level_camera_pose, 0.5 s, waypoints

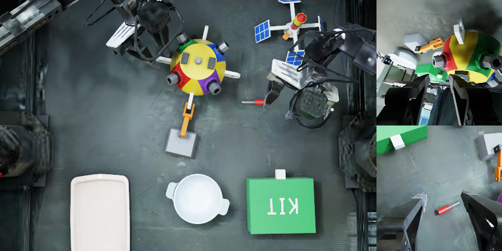R 189 768 93, -36 77 -53, -91 -16 38, 46. L -71 750 207, 47 66 -58, 61 23 76, 29. Camera 907, -1 100 8, 100 1 0
R547692273464577447409484538046 L482688302547566442561523576029

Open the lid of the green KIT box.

R553707248499563422400498499046 L497679301512597478544515588034
